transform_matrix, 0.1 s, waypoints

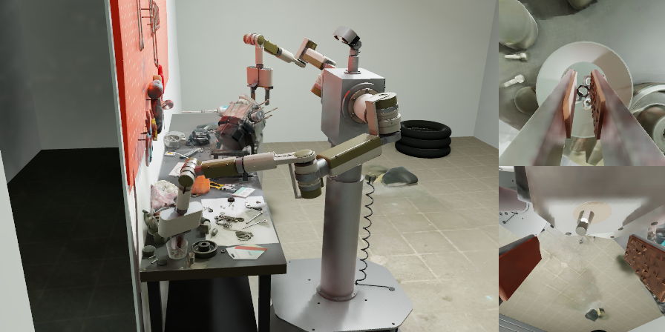R 308 -480 360, -2 -2 -100, 66 -75 0, 84. L 707 360 39, 16 -30 -94, -86 -50 1, 12. Camera 609 1837 867, -10 -93 -34, -99 11 0
right matrix: 0.750 0.661 -0.018 0.308 0.661 -0.751 -0.015 -0.480 -0.023 0.000 -1.000 0.360; gripper: 0.084
left matrix: 0.477 -0.864 0.160 0.707 -0.810 -0.503 -0.299 0.360 0.339 0.013 -0.941 0.039; gripper: 0.012

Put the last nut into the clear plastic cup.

right matrix: 0.751 0.660 -0.019 0.308 0.660 -0.751 -0.016 -0.479 -0.025 -0.001 -1.000 0.360
left matrix: 0.482 -0.860 0.168 0.707 -0.808 -0.510 -0.294 0.360 0.339 0.006 -0.941 0.039; gripper: 0.026
